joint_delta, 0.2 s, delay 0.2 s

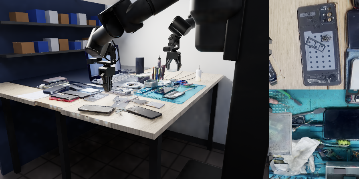R joints -62 -65 99 -138 -16 73 38, 269 -247 121, -1 0 -100, 100 -1 -1, 63. L joints -52 38 -67 -65 121 61 54, 451 240 66, 1 -2 -100, 0 -100 2, 10. Camera -266 1089 352, 52 -82 -26, -84 -54 0

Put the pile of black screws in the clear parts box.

R500500500500500500500496 L526508522397590449610490
